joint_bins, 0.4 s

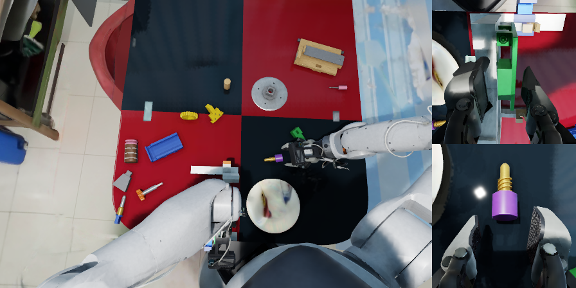R joints 71 -9 -131 -106 -46 -9 -27, 233 -331 29, 41 62 -67, 84 -54 1, 49. L joints -32 -94 35 -105 120 -37 49, 208 4 150, -22 16 -96, 65 76 -3, 31. Camera 253 -33 994, 17 -14 -97, -64 -77 0

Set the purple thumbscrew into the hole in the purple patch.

128 138 134 130 124 125 136 102 128 128 128 128 128 128 128 66
